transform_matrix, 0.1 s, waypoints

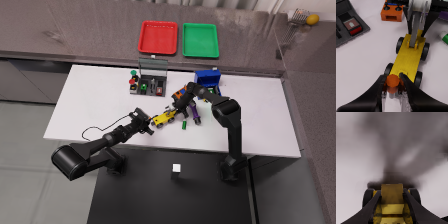R 308 2 32, -24 40 -88, -86 -52 0, 22. L 221 140 120, 66 -44 -60, -61 -79 -9, 14. Camera -179 37 995, 46 0 -89, 5 -100 2
right matrix: 0.457 -0.856 -0.242 0.308 -0.754 -0.517 0.405 0.002 -0.471 -0.003 -0.882 0.032; gripper: 0.022
left matrix: 0.437 -0.606 0.664 0.221 -0.428 -0.790 -0.439 0.140 0.791 -0.093 -0.605 0.120; gripper: 0.014

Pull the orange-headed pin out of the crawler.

right matrix: 0.456 -0.860 -0.228 0.309 -0.756 -0.510 0.411 0.002 -0.470 -0.015 -0.883 0.032; gripper: 0.000
left matrix: 0.473 -0.643 0.603 0.220 -0.610 -0.732 -0.303 0.168 0.636 -0.225 -0.739 0.103; gripper: 0.000
